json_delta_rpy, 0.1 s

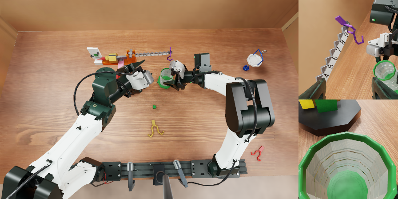R 421 -67 56, 24 82 -51, 96 -29 -1, 63. L 362 36 251, 69 -69 -23, -66 -47 -58, 51. Camera 61 25 785, 32 0 -95, -2 -100 -1

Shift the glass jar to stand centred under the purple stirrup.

{"right": {"position": {"x": 0.1, "y": 0.1, "z": -1.2}, "grip": 0.51}}
